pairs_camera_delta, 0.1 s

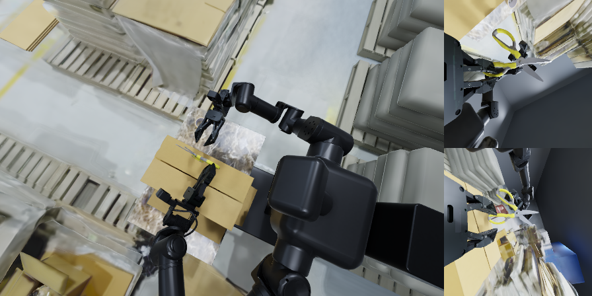R -96 -20 790, -46 86 -20, -85 -36 39, 42. L -37 72 704, 51 -83 24, 45 2 -89, 10. Camera 1204, 0 -27 -96

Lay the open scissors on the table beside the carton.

R: position x=+15 y=-32 z=-12 rotation rx=+0.1 ry=-0.1 rz=+0.0 grip=+35 | L: position x=+0 y=+0 z=+0 rotation rx=+0.0 ry=+0.1 rz=+0.0 grip=-10
